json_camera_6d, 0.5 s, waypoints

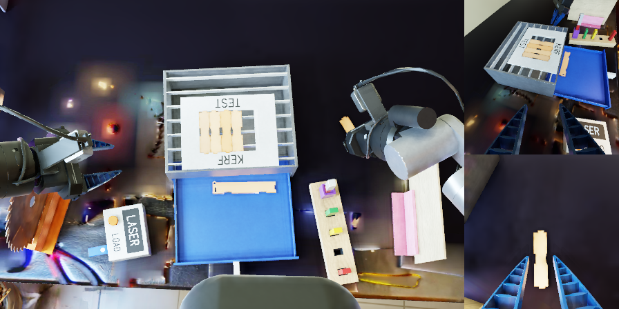R 267 -47 1161, -20 -13 97, 88 -47 12, 34. L -220 10 983, 75 -10 65, 32 92 -23, 45. Camera 1142, 0 -25 -97
{"right": {"position": [0.267, -0.047, 1.161], "rotation": [-0.438, -0.874, -0.209, 0.876, -0.467, 0.120], "gripper": 0.034}, "left": {"position": [-0.220, 0.010, 0.983], "rotation": [0.572, -0.384, -0.725, 0.323, 0.918, -0.232], "gripper": 0.045}}

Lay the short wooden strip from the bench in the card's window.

{"right": {"position": [0.266, -0.043, 1.179], "rotation": [-0.437, -0.875, -0.208, 0.876, -0.466, 0.121], "gripper": 0.034}, "left": {"position": [-0.220, 0.011, 0.984], "rotation": [0.572, -0.383, -0.725, 0.323, 0.918, -0.231], "gripper": 0.046}}
